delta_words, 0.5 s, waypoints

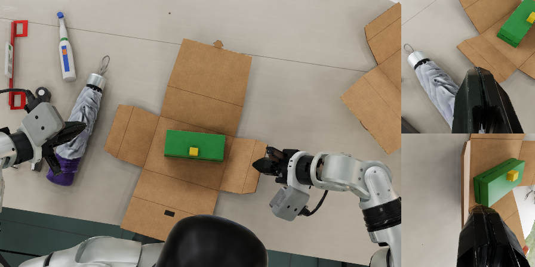R 106 843 127, -65 74 19, -71 -67 19, 0. L -212 796 189, 69 58 44, 54 0 -84, 0. Camera 922, 0 98 22, 100 0 0

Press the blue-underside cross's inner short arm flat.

R right 14 down 33 near 5 tipaway 0 L right 0 tipaway 0
